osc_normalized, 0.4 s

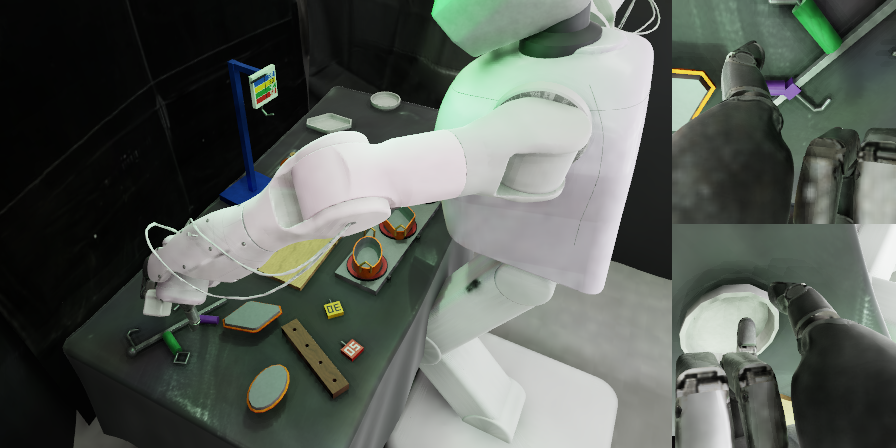R 198 -401 34, 0 0 -100, -99 -17 0, 26, tips -43 -79 197, -42 -114 197, -24 -79 95, -4 -81 90, 15 -87 80. L 542 457 67, 13 30 -95, 89 -45 -2, 94, tips -59 47 196, -61 158 195, -25 78 98, -4 80 93, 15 85 83. Camera -16 879 870, 32 -66 -68, -90 -43 -2

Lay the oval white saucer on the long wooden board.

[0.002, 0.001, -0.099, -0.003, -0.001, -0.004, 0.46, 0.000, 0.000, 0.000, 0.000, 0.000, 0.000, 0.000, 0.000, 0.000, 0.000, 0.000, 0.000, 0.000, 0.000, 0.000, 0.000, 0.000, 0.000, 0.000, 0.000, 0.000, -1.00, 0.000, 0.000, 0.000, 0.000, 0.000, 0.000, 0.000, 0.000, 0.000, 0.000, 0.000, 0.000, 0.000, 0.000, 0.000]
